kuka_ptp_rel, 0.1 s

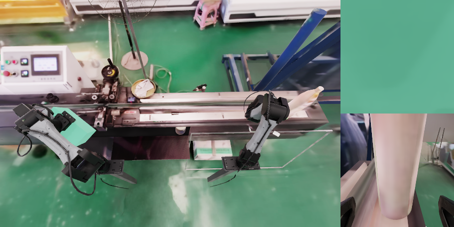R joints -22 125 45 73 68 7, 321 -698 97, 0 -100 -5, -100 0 0, 98. L joints 52 62 75 -84 14 -1, 156 532 254, 39 10 -92, 72 -65 24, 91. Camera -179 20 957, 49 -1 -87, -3 -100 0

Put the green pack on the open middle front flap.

R: GRIP(98.1)
L: PTP_REL {A1 0.98, A2 1.65, A3 -1.33, A4 1.54, A5 -0.78, A6 -1.30}
L: GRIP(49.8)
